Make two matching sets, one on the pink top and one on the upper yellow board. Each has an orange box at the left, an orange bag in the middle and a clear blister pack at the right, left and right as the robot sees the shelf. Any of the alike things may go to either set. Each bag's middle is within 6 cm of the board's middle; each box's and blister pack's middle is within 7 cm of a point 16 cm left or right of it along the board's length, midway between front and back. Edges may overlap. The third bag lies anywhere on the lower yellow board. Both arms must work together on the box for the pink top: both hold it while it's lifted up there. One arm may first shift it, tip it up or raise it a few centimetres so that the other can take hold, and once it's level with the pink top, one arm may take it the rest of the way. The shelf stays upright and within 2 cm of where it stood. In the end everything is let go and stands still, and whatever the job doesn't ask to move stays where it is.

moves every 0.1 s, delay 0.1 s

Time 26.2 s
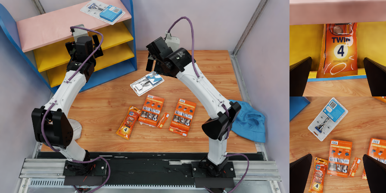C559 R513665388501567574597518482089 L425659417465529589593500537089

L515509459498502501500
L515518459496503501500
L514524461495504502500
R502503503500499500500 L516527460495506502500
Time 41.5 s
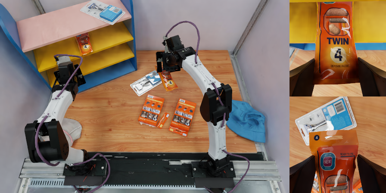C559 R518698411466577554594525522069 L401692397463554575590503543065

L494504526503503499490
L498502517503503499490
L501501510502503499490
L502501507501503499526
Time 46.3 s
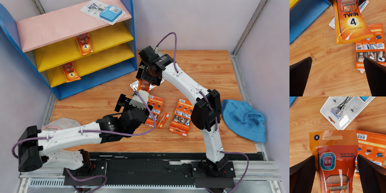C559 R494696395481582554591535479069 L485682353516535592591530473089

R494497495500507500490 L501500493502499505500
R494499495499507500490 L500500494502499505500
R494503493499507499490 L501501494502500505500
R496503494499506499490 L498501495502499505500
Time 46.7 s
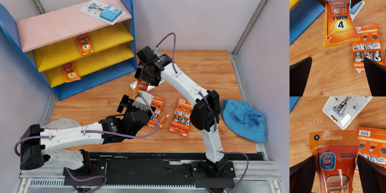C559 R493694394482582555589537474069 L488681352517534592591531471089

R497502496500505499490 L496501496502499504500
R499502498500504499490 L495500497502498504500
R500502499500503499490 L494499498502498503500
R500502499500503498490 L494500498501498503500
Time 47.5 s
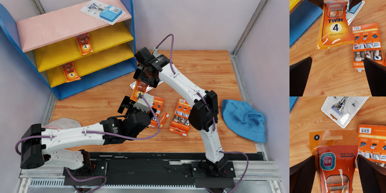C559 R492695392485583554589536470069 L489681351517533593590534472089

L497502500
L499502500
hold
hold
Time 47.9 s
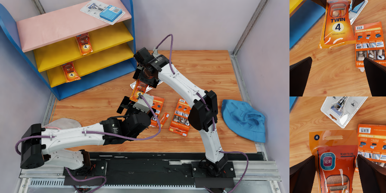C559 R492695392486583555588535469069 L488681351515533593589536473089

hold
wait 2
L503505514
L505510528500499499500
L505510527
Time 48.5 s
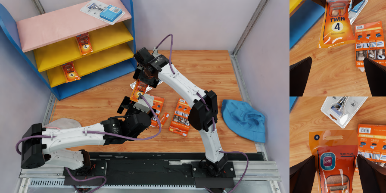C559 R492695392486583555588535469069 L488682352514533593589536473089

L507512532
L511512533500503498500
L512512532500504498500
L510511530500504499500
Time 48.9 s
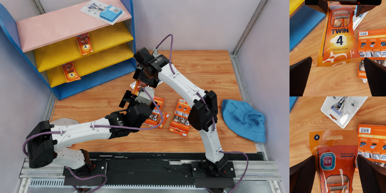C559 R492695393486583555588535469069 L488685362511533594590536477089

L510505518501505498500
L510499511501505497500
L508498506501504497500
L506499504501504498500
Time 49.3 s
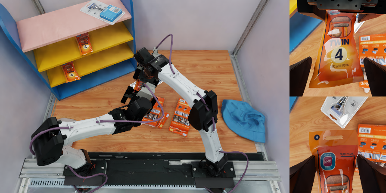C559 R492695393486583555588535469069 L490688368511534594590536476089

L505499503501503499460
L504499503500503499460
L503500502500503499460
L504500502500503499460
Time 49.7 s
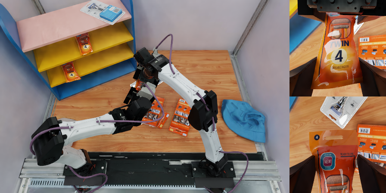C559 R492695393487583555589535470069 L490687368512533594590536476065

L503500502500502499460
R498500499 L503500501500502499460
R498500498 L503501500
R497500498 L503501500
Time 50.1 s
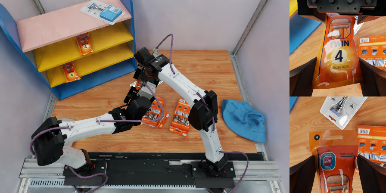C559 R492695393487582555588535469069 L490687368512533594590536475065

R497500498500498501522 L502501499
R497500498500498501522 L502501499
R497501498500499501521 L502501499
L498502499
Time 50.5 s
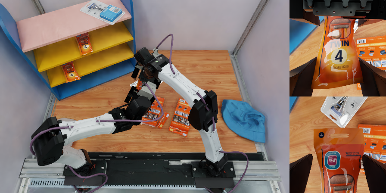C559 R492695393486583555588535469088 L491687369515533593590535473065

L496503499
L496503499
L496503499
R504491502502500500500 L496503499
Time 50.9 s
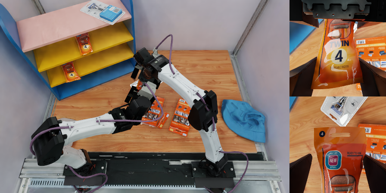C559 R492695392486583554588535469089 L492687369516533593590534473065

R507482504504501500500 L495504499
R514469506506502499500 L494505497
R520456509509503498500 L494506496
R526443511511503497500 L494505496
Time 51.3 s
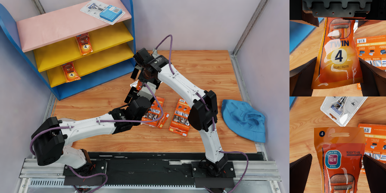C559 R492695392486583555589535470089 L491688368515533593590535473065

R536440512513503493500 L493503496
R546443509514502489500 L493502495
R549457504511502487500 L494499496
R557463503511501483500 L483491497502499497490
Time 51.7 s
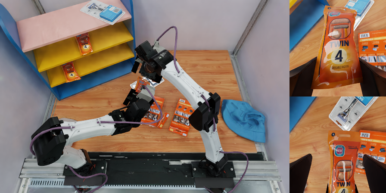C559 R494682394486576563590537475089 L489692367513535593589538473065

R561466503512500480500 L473484499502499496490
R554476502510501482500 L474482500502499496490
R546480503508501485500 L471475503503497495490
R536482506508502488500 L469474504502497497490
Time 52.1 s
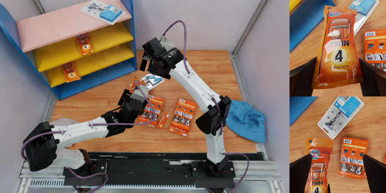C559 R506675394494572569595527481089 L482689367513533594591534475065

R532485507507502490500 L465477503501497499490
R527487506506503492500 L465471504501494499490
R523487506505503494500 L470467504502493499490
R520486506505504496500 L474464505501492498490
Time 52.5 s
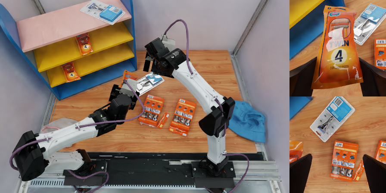C559 R510674394497570571597520484089 L473681369509529595594530482065

R519487505505504497500 L482467505502494498490
R518487505505504498500 L481459505503492496490
R518487505504504498500 L480456505504491495490
R516487504504504498500 L475449507505488494490
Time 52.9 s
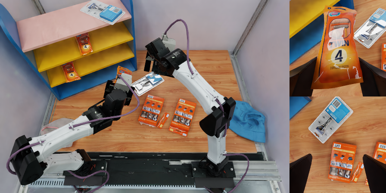C559 R511673394498569572597519484089 L468674371504529596595530487065

R510491503503503499500 L478457505505489494490
R504495501 L477457504504488493490
R500498500 L475457504504488493490
L472450506505486492490
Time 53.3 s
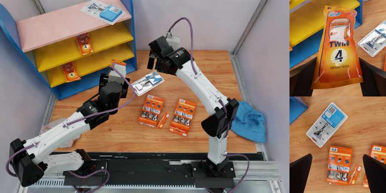C559 R515670395502567574597518481089 L463663373497525597597525496065

L477459504504488494490
L478463503503488495490
L477464504502488495490
L473458506503486494490
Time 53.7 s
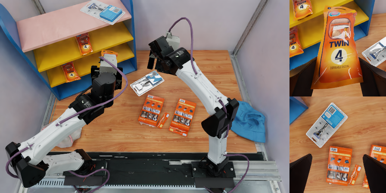C559 R515670395502567574597518481089 L457651376489521597598519507065

L477464504503489495490
L477463502503489494490
L476464502503488495490
L474459504503487494490
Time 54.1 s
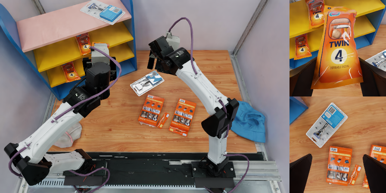C559 R515670395502567574597518481089 L452642378482519597598514515065

L477465502503489495490
L479470500502490495490
L482476499501491496490
L483477500501491497490
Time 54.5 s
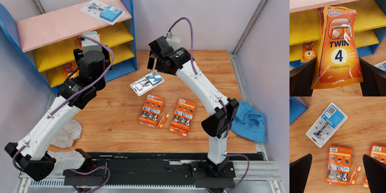C559 R515670395502567574597518481089 L447631380474517595596508525065

L484479499502492497490
L485482497501493497490
L486483497501494497490
L488483497502494497490
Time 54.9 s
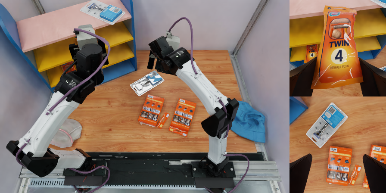C559 R515670395502567574597518481089 L443626382469517593595506531065

L489485497502495498490
L489486496501495498490
L488485497501495498490
L489486496502495498490
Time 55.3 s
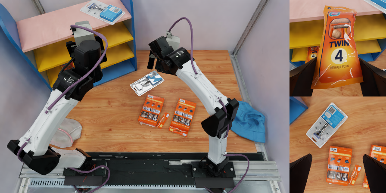C559 R515670395502567574597518481089 L442623383467517593594504533065

L491490495501496498490
L493493495501497499490
L493492495501497499490
L493492495501497499490
